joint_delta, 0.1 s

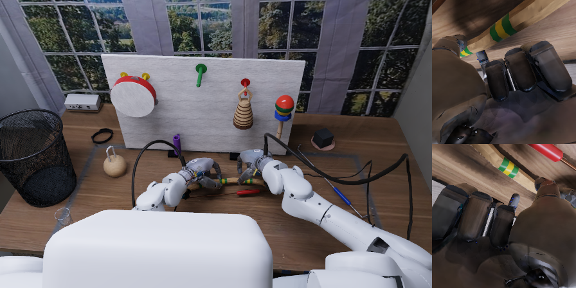R joints -30 -47 -52 -106 -31 -27 20, 590 -121 55, 5 21 -98, -99 10 -3, 32, tips -46 -147 227, -42 -187 226, -17 -149 123, 4 -150 118, 19 -160 112. L joints 36 23 45 -87 36 17 -9, 592 -52 23, 6 -43 -90, 99 13 0, 15, tips -65 148 221, -65 173 222, -34 144 125, -13 145 122, 3 152 114. Camera -144 -37 954, 71 0 -71, 0 -100 0

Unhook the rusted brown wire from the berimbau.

R488405550480574632509503t500499500i500501500 L500500500500500500500485i500500500l500500500
